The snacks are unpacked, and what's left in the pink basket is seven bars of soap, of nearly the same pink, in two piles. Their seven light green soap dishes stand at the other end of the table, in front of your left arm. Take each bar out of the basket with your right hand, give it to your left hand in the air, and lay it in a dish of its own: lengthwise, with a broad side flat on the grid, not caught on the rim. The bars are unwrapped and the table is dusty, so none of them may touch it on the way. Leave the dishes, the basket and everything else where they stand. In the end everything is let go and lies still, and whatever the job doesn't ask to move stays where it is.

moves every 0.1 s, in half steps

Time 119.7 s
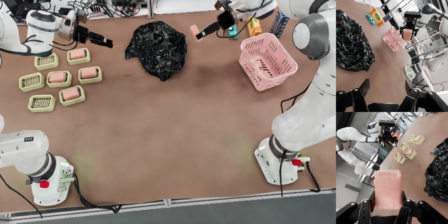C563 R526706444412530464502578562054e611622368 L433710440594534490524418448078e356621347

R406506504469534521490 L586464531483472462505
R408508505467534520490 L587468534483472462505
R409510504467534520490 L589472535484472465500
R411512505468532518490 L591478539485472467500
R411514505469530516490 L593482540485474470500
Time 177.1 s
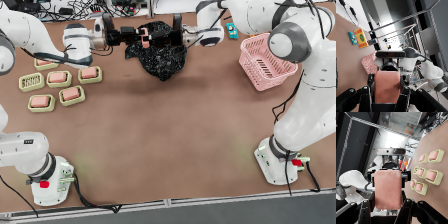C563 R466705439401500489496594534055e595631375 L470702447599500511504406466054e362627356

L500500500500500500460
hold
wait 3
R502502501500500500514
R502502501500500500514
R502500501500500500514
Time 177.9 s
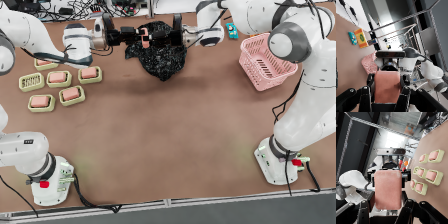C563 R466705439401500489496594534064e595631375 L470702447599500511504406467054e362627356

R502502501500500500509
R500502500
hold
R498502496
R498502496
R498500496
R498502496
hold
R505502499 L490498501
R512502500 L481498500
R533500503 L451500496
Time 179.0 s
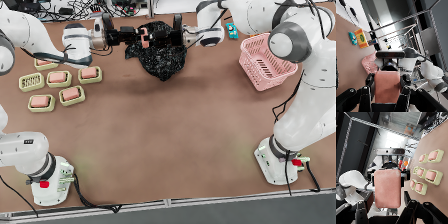C563 R467706439401500489496594534068e595630375 L469702447599500512504406466054e362626355

R552498506 L425502490
R566496507 L412502484501502503490
R579492508 L401506478502506508490
R583488506 L401512471505512515490
R585486502 L403514467506514517490
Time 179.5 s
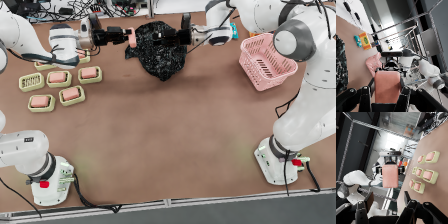C563 R478706442401499490496594534068e599628374 L453703447599502513507407465054e358624351

R583478501 L405518468506516520490
R580472499 L406522469509518524490
R576462497 L405526471509520528490
R574456498 L406528474509522531490
R569448497 L406530474509522531490
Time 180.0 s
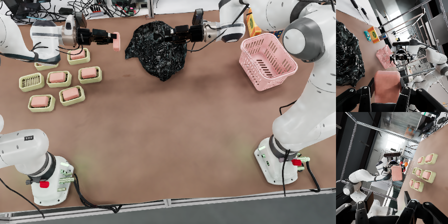C563 R491701443401499490495593535068e604624370 L435706445598517505518411459054e355621347

R565442497 L407532479511522532490
R562438498 L408532482511522532490
R560436497 L408534487511522532490
R558438497 L407534488511522532490
R553442497 L404534489509522531490
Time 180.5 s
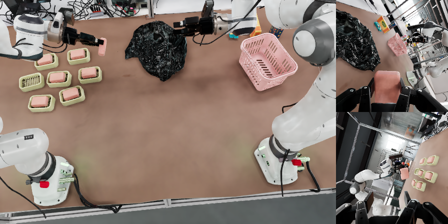C563 R501691444401499490495593535068e609619363 L417712442593536498531419450054e353619344

R543456495 L403534491511524532490
R531468495 L401534490511524532490
R524478496 L401534490511524532490
R516486496 L401536490511524532490
R512490496 L400536489514524532490
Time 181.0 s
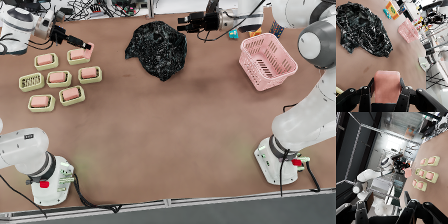C563 R505686444401499490496593536068e610618359 L400718441584554492540429442054e351619343

R511492497 L398536490514524532490
R511492497 L397538489514524532490
R511492497 L396538491513524533490
R511490497 L396540494514524534490
R510492499 L394540497514524534490
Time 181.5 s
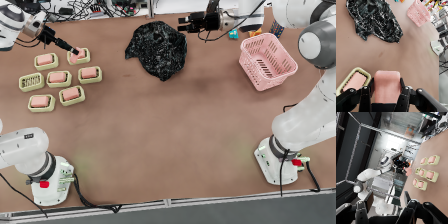C563 R505686444401499489496594535068e610617359 L383723438571569488545442433054e350619341

R505494499 L392542498514524534490
R503496499 L392540498514524534490
L390540497513524536490
L390540497515524537490
L392540498513524536490
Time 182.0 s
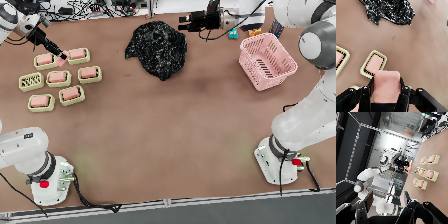C563 R506685444401500489496594534068e611617358 L365729438555583488548457424054e349618340

L391540495514524534490
L390542492514524534490
L390542490513524536490
L390542485513524536490
L391540483513524536490
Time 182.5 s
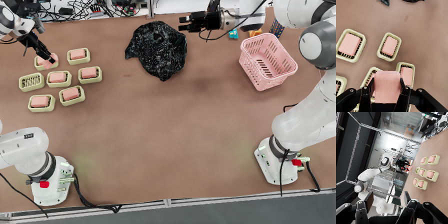C563 R506685444401500489496594534068e611617358 L347734438537593491548473416054e349618339

L391540483513524536490
L391538483512526535490
L391538483511526537490
L391536483511526537490
L393536484511524532490
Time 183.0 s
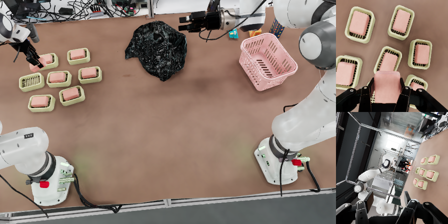C563 R506685444401500489496594534068e611617358 L329740436517598495543489411054e348617338

L393536484509522528490
L397534485507522527490
L421526488504518521490
L432524492502516515490
L440524494502516513490
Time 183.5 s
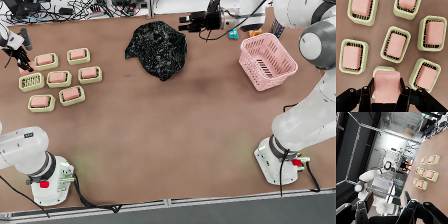C563 R506685444401500489496594534068e611617358 L315744434506600500540497408054e347617337

L439524496500516512490
L441526497500514512490
L447528499498514511490
L455528501498512511490
L458528503498514508490
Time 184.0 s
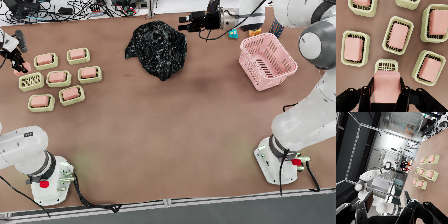C563 R506685444401500489496594534068e611617358 L308745433504600501539499408054e345617337

L465528504498514508490
L463526503498512508490
L462526505498512508490
L462526505498512508490
L466524505496512507490
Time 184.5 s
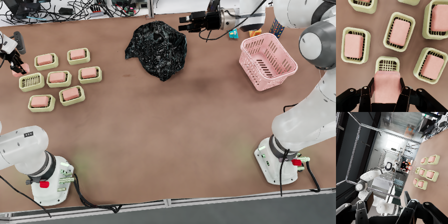C563 R506685444401500489496594534068e611617358 L306746433503600501538500408054e345618338

L473522507496512507490
L476520509496512507490
L478520510496512507490
L478520510496512507490
L479518511497510505490
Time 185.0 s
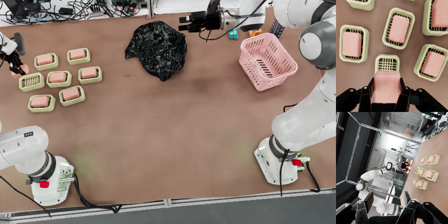C563 R506685444401500489496594534068e611617358 L304748432501600500536499407054e344618339

L484512511498506503490
L490506508
L495500504
L500496500
L502494497
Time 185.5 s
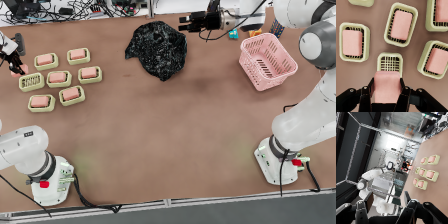C563 R506685444401500489496594534068e611617358 L302750434500600499533499406054e343620341

L503494495
L503496495
L503496495
L503496495
L503496495
L503496495
L503496495
L503496495
L503496495
L503498495
L504500493
L504500493
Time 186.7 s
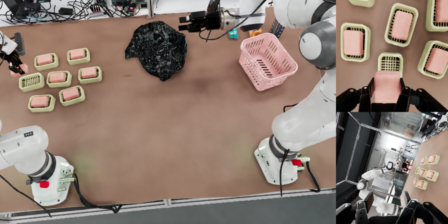C563 R506685444401500489496594534068e611617358 L302749434500600500533500406054e343619341

L504502493
L503500495
hold
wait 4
L502512501
L503524502
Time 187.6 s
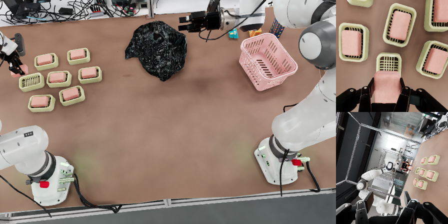C563 R506685444401500489496594534068e611617359 L302749433500600499533499406054e343619341

L505550503
L506572506
L503568511
L501574514
L499572518
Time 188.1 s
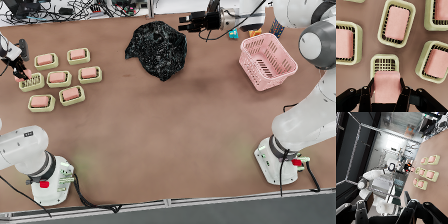C563 R506685444401500489496594534068e611617359 L304757431501600498533498406054e342621343

L498566520
L498558520
L498552520
L498544520
L496540519
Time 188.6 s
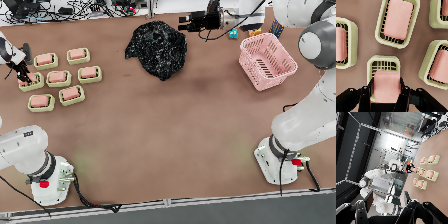C563 R506685444401500489496594534068e611617359 L304765431501600498533498406054e340624347

L496538519
L496532519
L496534519
L496534519
L496532519
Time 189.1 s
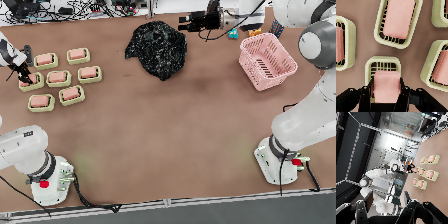C563 R506685444401500489496594534068e611617359 L304768431501600498533498406054e339625349

L496528519
L496524519
L496520519
L496518519
L495518516
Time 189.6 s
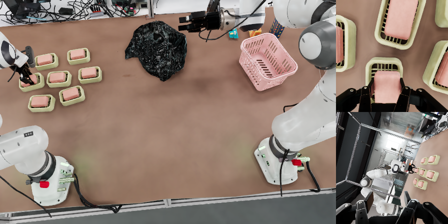C563 R506685444401500489496594534068e611617359 L304770432501600499534499406054e339626350

L496514514
L497508510
L496502507
L497496505
L497494501
